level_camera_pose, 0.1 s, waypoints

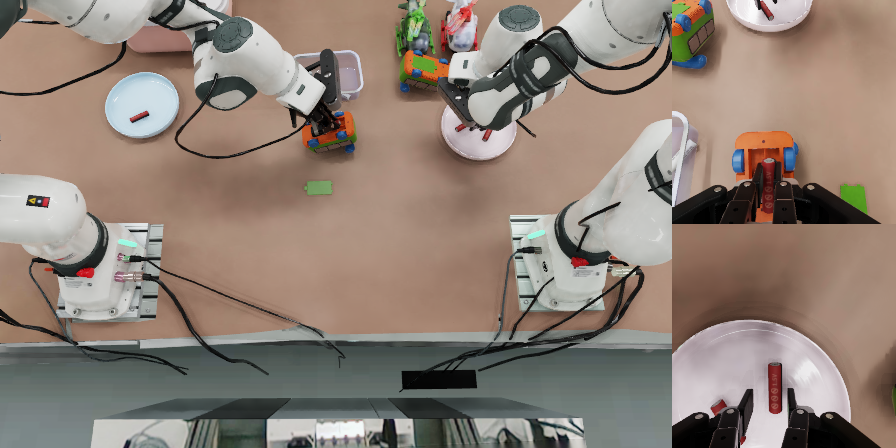R 321 1000 562, 2 100 -1, -52 2 85, 35. L -18 925 516, 46 88 3, 8 0 -100, 13. Camera 1030, -1 96 28, 100 1 0
R580750390502600499448502585035 L496731379546588503508500400013

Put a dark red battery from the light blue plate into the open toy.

R580752392501600500447501585035 L498732379546588504509500400000
